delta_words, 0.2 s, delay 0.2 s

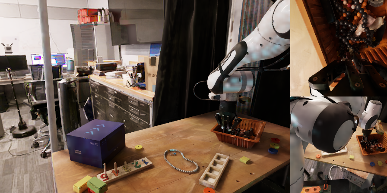R 388 414 866, 3 100 0, 59 -2 -81, 8. Camera 466, -1 25 97, 100 3 0

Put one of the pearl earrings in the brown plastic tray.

R left 4 down 10 away 1 tipleft 1 close 8
